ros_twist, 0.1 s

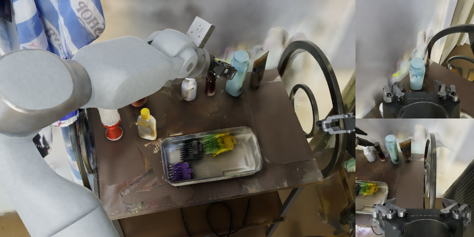R 429 -226 227, 57 8 -82, 13 -99 -1, 102. L 647 -10 190, 49 -52 -70, -73 -68 0, 71. Camera -10 184 957, 55 -6 -84, -11 -99 0

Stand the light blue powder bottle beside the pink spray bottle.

right_twist: {linear: {x: 0.000, y: 0.000, z: 0.000}, angular: {x: 0.00, y: 0.00, z: 0.00}}
right_gripper: {position: 0.102}
left_twist: {linear: {x: 0.026, y: -0.026, z: -0.024}, angular: {x: 0.00, y: 0.00, z: 0.00}}
left_gripper: {position: 0.071}
